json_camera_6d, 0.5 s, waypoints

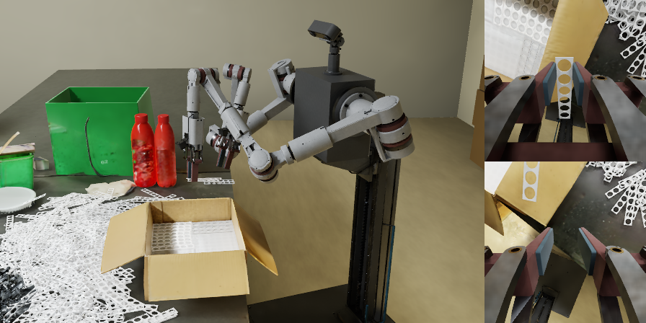R -63 8 1890, -26 97 1, -66 -18 73, 31. L -159 46 1762, -3 98 21, -51 -20 84, 20. Camera 839, 0 -94 -34
{"right": {"position": [-0.063, 0.008, 1.890], "rotation": [-0.703, -0.180, -0.688, -0.663, -0.184, 0.725], "gripper": 0.031}, "left": {"position": [-0.159, 0.046, 1.762], "rotation": [-0.862, 0.077, -0.501, -0.506, -0.199, 0.839], "gripper": 0.020}}

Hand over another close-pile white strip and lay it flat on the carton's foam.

{"right": {"position": [-0.065, 0.010, 1.895], "rotation": [-0.717, -0.176, -0.675, -0.649, -0.184, 0.738], "gripper": 0.032}, "left": {"position": [-0.149, 0.118, 1.632], "rotation": [-0.985, 0.158, -0.067, -0.118, -0.343, 0.932], "gripper": 0.018}}
